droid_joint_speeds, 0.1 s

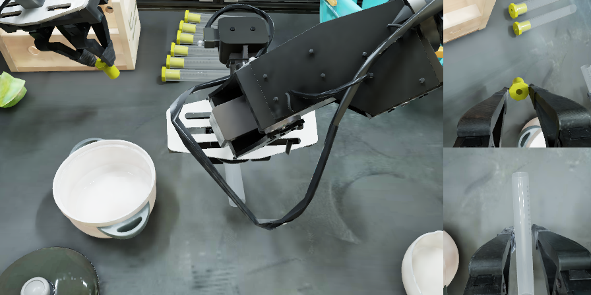R joints 9 24 6 -33 64 111, 29 -18 50, 49 8 -87, 9 -99 -4, 18. L joints 22 -14 45 10 29 -60, 137 155 103, 25 -42 -87, -32 -89 34, 22. Camera -266 1 426, 62 -2 -78, 0 -100 2

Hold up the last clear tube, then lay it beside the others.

[-0.07, -0.44, 0.42, -0.04, -0.36, -0.67, 1.00, -0.07, -0.09, 0.13, 0.00, -0.44, -0.05, 1.00]
